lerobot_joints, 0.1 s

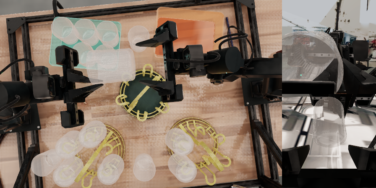R joints -15 96 45 78 -12 7, 88 -6 357, 3 89 45, -100 3 1, 79. L joints 23 63 28 52 16 -6, 54 98 346, 0 -97 26, -100 1 1, 4. Camera 0 9 799, 4 -1 -100, -11 -99 1
{"right_j1.pos": -15.2, "right_j2.pos": 95.8, "right_j3.pos": 45.3, "right_j4.pos": 78.4, "right_j5.pos": -12.3, "right_j6.pos": 7.2, "right_grip.pos": 99, "left_j1.pos": 22.9, "left_j2.pos": 63.1, "left_j3.pos": 28.0, "left_j4.pos": 51.6, "left_j5.pos": 15.9, "left_j6.pos": -5.8, "left_grip.pos": 5}

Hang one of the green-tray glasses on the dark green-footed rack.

{"right_j1.pos": -14.3, "right_j2.pos": 97.5, "right_j3.pos": 46.6, "right_j4.pos": 78.7, "right_j5.pos": -10.7, "right_j6.pos": 6.4, "right_grip.pos": 100, "left_j1.pos": 22.9, "left_j2.pos": 63.1, "left_j3.pos": 28.0, "left_j4.pos": 51.6, "left_j5.pos": 15.9, "left_j6.pos": -5.8, "left_grip.pos": 0}
